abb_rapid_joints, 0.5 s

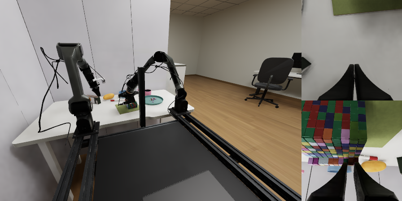R joints 68 117 -61 -76 42 -59, 287 22 84, 70 8 -71, -12 99 -1, 10. L joints 0 102 -66 -16 61 93, 315 238 135, -1 -26 -97, -100 -5 3, 0. Camera -613 165 442, 85 -34 -39, -37 -93 0
T_ROB_R: MoveAbsJ [67.8,116.6,-61.0,-76.4,42.0,-58.6], vmax, fine, tool0;
T_ROB_R: g_MoveTo 10.1;
T_ROB_L: MoveAbsJ [0.1,101.8,-65.9,-16.3,61.5,93.2], vmax, fine, tool0;
T_ROB_L: g_MoveTo 0.0;

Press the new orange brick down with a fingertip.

T_ROB_R: MoveAbsJ [67.1,109.6,-61.0,-63.4,44.4,-67.7], vmax, fine, tool0;
T_ROB_R: g_MoveTo 10.5;
